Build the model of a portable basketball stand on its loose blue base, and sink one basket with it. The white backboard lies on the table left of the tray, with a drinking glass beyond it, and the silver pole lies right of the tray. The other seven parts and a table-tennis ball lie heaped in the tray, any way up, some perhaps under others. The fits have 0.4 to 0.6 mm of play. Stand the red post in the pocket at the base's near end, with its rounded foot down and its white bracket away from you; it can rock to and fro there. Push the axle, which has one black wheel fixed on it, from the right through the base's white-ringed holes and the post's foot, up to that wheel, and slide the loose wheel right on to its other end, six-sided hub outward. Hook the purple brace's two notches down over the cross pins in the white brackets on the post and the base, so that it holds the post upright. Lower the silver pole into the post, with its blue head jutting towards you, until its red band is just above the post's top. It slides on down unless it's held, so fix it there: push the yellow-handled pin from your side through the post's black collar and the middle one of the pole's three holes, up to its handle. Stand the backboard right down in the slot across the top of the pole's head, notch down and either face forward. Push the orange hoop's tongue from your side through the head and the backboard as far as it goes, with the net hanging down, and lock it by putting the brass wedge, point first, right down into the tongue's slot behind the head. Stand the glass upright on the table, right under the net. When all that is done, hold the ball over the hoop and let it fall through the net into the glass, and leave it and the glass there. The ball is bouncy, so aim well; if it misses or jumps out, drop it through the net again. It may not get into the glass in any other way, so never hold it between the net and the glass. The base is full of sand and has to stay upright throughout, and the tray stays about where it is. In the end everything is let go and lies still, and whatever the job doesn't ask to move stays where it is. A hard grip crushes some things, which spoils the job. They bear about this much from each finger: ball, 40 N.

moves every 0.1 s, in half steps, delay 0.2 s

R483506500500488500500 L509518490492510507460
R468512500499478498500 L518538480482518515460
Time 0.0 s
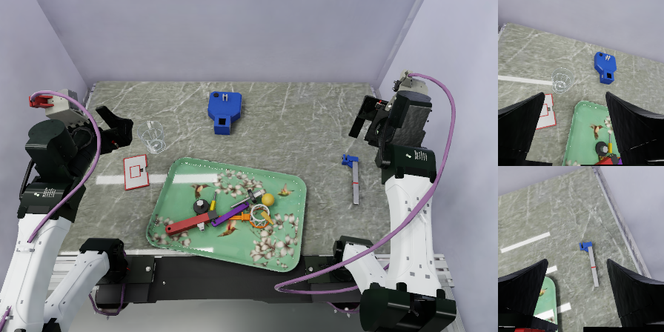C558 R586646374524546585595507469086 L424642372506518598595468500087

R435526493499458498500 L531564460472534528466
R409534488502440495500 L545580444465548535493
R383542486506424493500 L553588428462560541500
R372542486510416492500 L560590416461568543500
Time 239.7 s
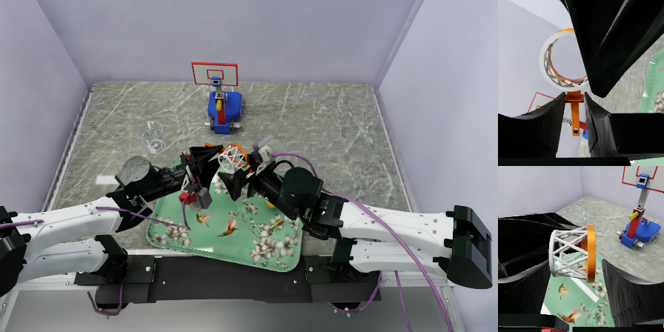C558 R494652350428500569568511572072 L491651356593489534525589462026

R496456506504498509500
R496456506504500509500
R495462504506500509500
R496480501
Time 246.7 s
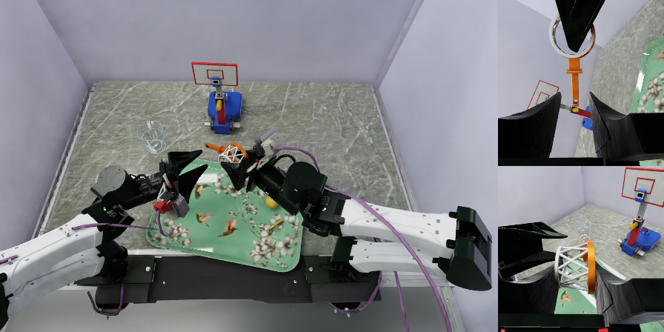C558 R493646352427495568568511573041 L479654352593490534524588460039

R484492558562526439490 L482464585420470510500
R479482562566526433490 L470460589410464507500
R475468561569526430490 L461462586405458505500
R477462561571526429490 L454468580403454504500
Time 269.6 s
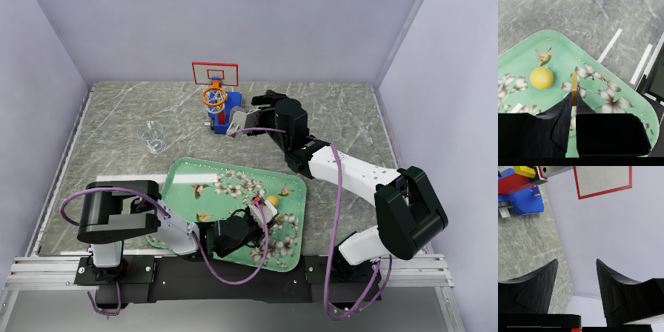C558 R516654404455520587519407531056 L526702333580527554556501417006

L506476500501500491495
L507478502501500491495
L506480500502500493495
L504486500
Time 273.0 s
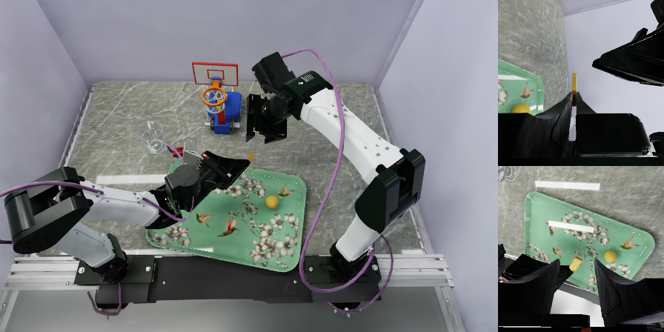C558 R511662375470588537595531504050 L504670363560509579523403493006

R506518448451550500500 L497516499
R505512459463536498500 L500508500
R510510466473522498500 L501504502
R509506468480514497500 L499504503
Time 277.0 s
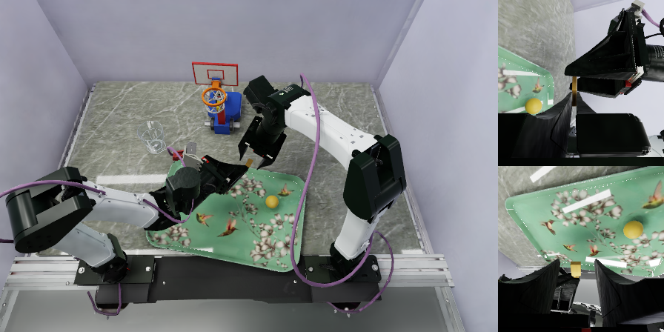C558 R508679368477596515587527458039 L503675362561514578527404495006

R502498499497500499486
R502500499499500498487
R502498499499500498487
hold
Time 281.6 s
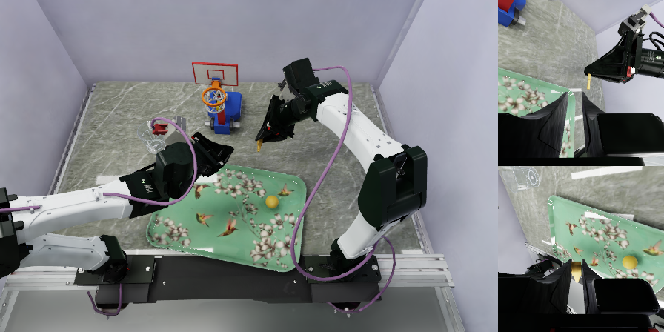C558 R514666385439572532577564501013 L491654370539524589568427490019

R505432590580448539490 L446454598501480607500
R511446593585448529490 L446452598499482606500
R507458600589450514490 L448452591496482594500
R503454606598454504490 L454452585495484581500
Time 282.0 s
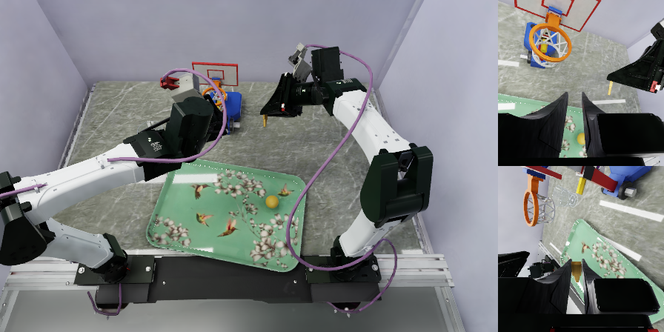C558 R516655397422548540561572532013 L488644383521531593590458494019

R489448609604458496490 L461466565496488562500
R479446609603460489490 L468474549498490544500
R459446609598464492490 L472488528498492529500
R440448605591466496490 L479492517499494520500
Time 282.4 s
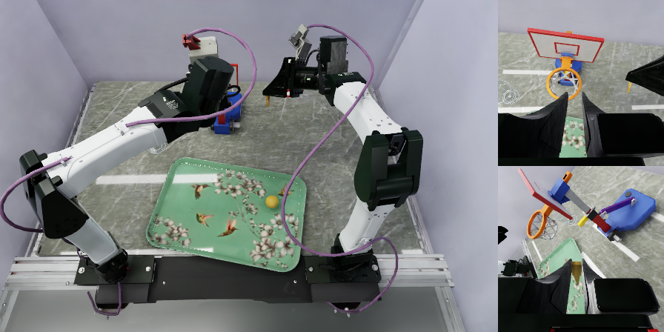C558 R517650413414530542552553567013 L486635395504534594599488500019

R420448587579464505490 L482494514499496513500
R398444568569462512490 L484494515499496509500
R393446544557460519490 L489492515500496506500
R397450528545460521490 L489492515502496506500
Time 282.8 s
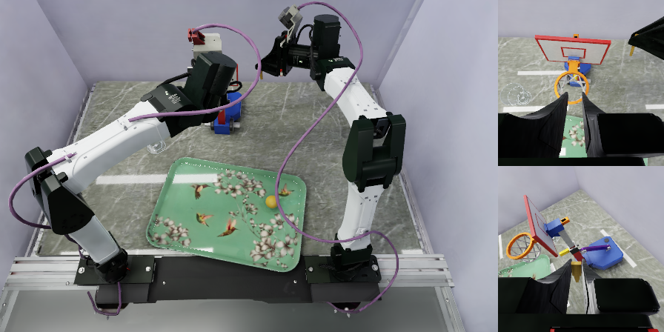C558 R509641429410515540543521588013 L484635396501535594600497501019

R414462510532464522490 L492494514
R427474501523466519490 L495498509
R441484491515470516490 L498498505
R447490486511472513490
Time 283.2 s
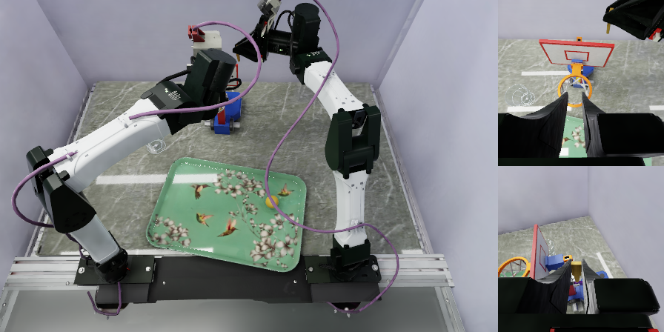C558 R494633434404499526526504596013 L483634398499535594600499502019

R453498484509474512490
R457506483508474510490
R463522489506478509490
R469534493504482505490
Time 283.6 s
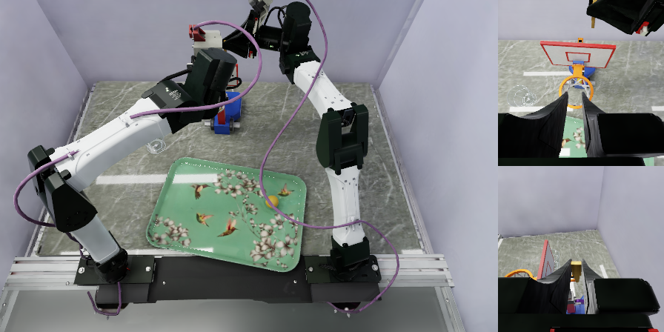C558 R486628433401491515515498599013 L482634398498535594600500502019

R480544499499488503490
R488544503497492499490
R493538503
R495538504
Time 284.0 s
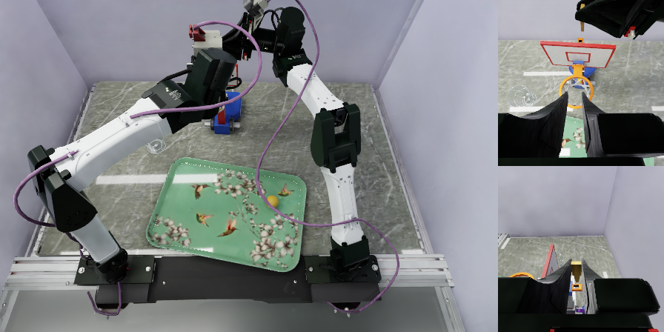C558 R482629431401487507507496600013 L482634398498535594600500502019

R496538506
R496538506
R496540506495498498490
R496538506495498498490
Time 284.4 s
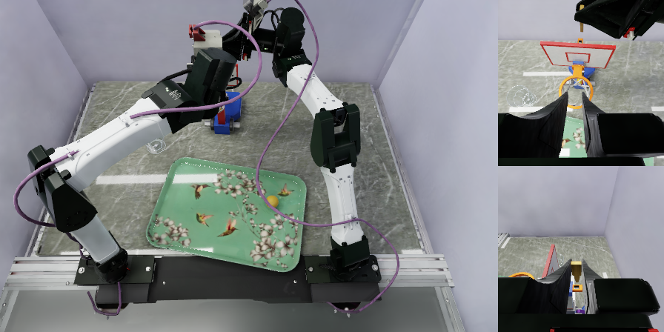C558 R482629431401487506507495600013 L482634398498535594600500502019

R494538507495498498490
R496538506493498498490
R496532506493498498490
R498518501
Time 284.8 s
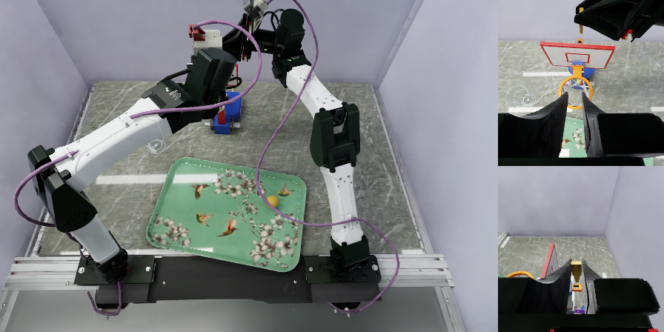C558 R482631431401487506506495600013 L483634398498535594600500502019

hold
R500490496
R500488496
R501488497
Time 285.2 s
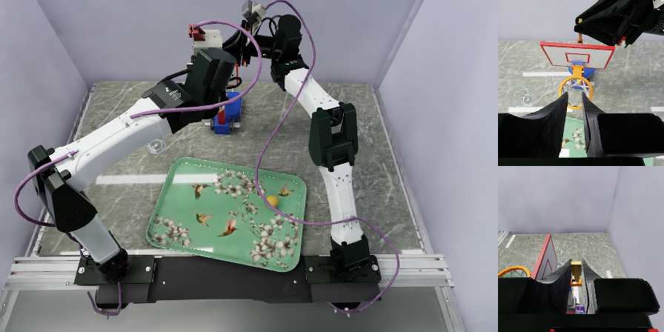C558 R482635432401488505506498600013 L483634398498535594600500502019

R501490497
R501490497
R501490497
R501490497
R501490497
R501490497
R501496497
R499500498
R499500496
R500502496
R500502494
R500498494503500503490
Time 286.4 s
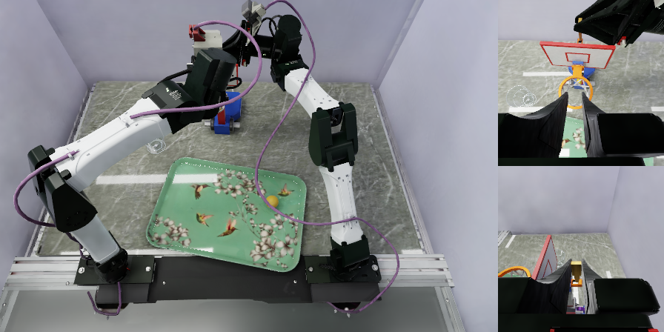C558 R482636431401488505505498600014 L483634398498535594600500502019

R500492496
R500486496
R500486496
R501488497
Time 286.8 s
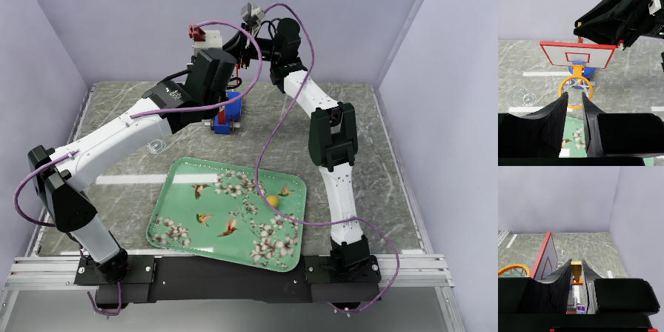C558 R481637431401488505505499600014 L483634398498535594600500502019

R501490497
R501492497
R501494497
R501494497
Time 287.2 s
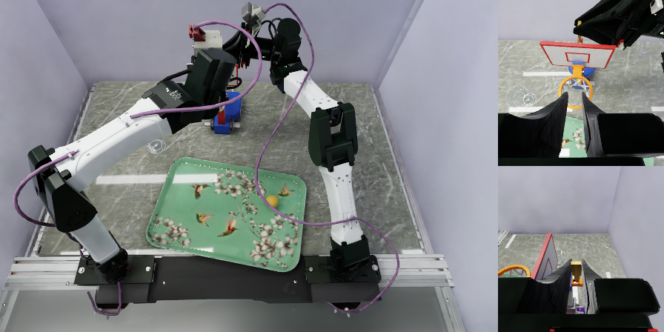C558 R481637431401487505505497600014 L483634398498535594600500502019

R501492497
R502490499
R502492499
hold
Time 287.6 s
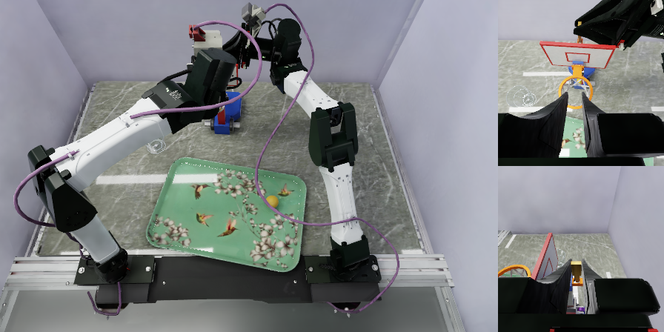C558 R481636431401487505505497600014 L483634398498535594600500502019

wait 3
R501502504
R501504504
R500506504
R497506503
R501508504
R505508507
R505510507
R507512506
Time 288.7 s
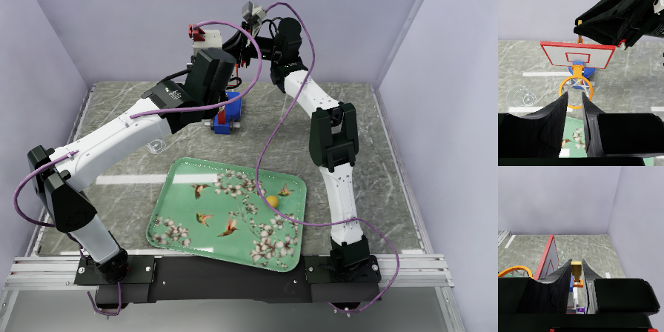C558 R481635430401487505505497600014 L482634398498535594600500502019

R502514506
R500518504
R498518505
R498518505
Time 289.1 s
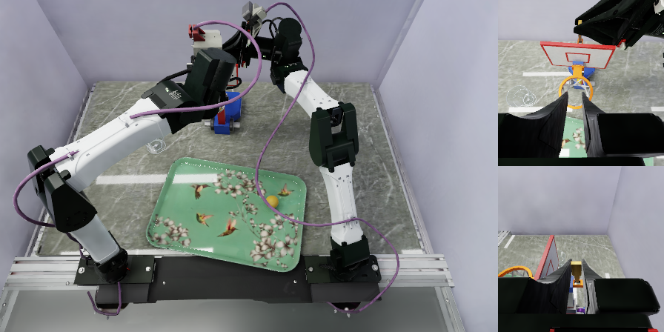C558 R481635430401487504505496600014 L482634398498535594600500502019

R500516506
R505516507
R505518507
R503518507
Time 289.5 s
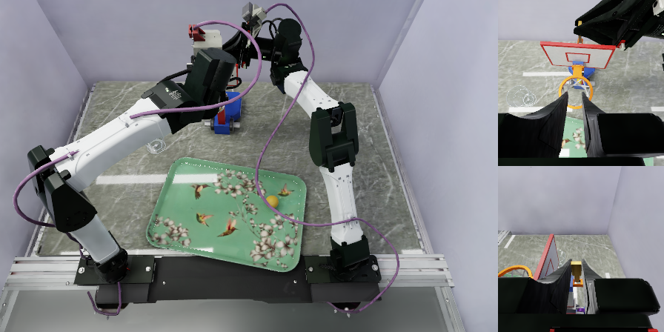C558 R481636430401487504505496600014 L482634398498535594600500502019

R503516507
R503514507
R502514506
R503516507
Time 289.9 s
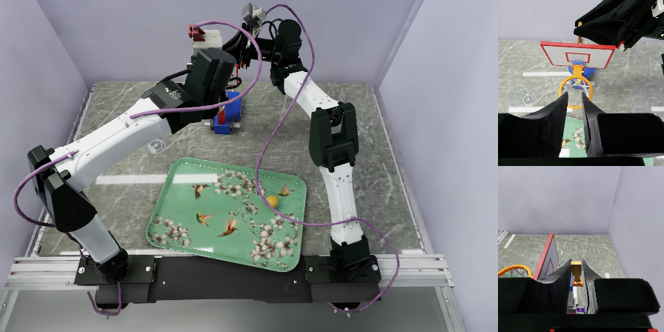C558 R481636430401486504505496600014 L482634398498535594600500502019

R503514507
R502514506
R500514504
R500514504
R500512504
R500512504
R499512503
R499512503
R499512503
R499510503
R499508503
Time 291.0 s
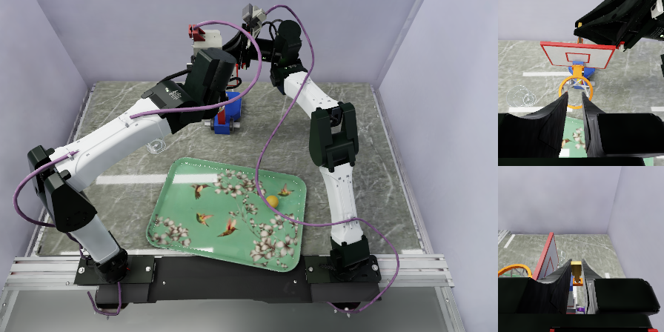C558 R481637430401487504505496600014 L482634398498535594600500502019

R499508503
R499508503
R499504503
hold
hold
